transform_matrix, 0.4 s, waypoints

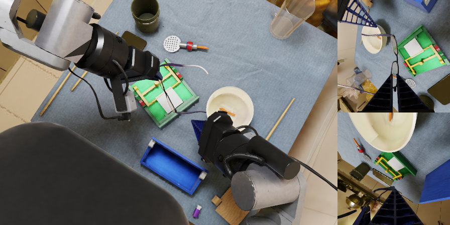R 290 -59 149, 27 55 -79, -84 -26 -47, 0. L 329 73 196, 21 -52 -83, -42 72 -55, 10. Camera 167 -56 904, 14 9 -99, 52 -85 0
right matrix: 0.465 -0.843 0.271 0.290 -0.792 -0.259 0.553 -0.059 -0.396 -0.472 -0.788 0.149; gripper: 0.000
left matrix: -0.881 -0.424 0.211 0.329 -0.469 0.717 -0.516 0.073 0.068 -0.554 -0.830 0.196; gripper: 0.010

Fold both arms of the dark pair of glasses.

right matrix: 0.470 -0.841 0.269 0.293 -0.788 -0.263 0.556 -0.058 -0.397 -0.474 -0.786 0.149
left matrix: -0.887 -0.409 0.215 0.332 -0.459 0.726 -0.512 0.072 0.053 -0.553 -0.831 0.195; gripper: 0.000
